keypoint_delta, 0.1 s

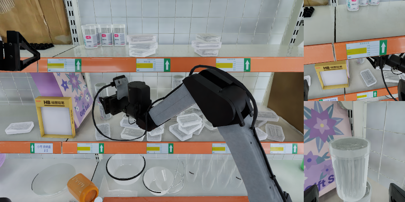R -167 318 656, -71 1 70, 70 0 71, 76. L -291 88 383, 14 33 93, 99 0 -15, 98. Camera 438, 0 46 89, 100 0 0

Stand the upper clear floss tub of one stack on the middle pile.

R476498517503503503496502497 L500500500504501500495500501
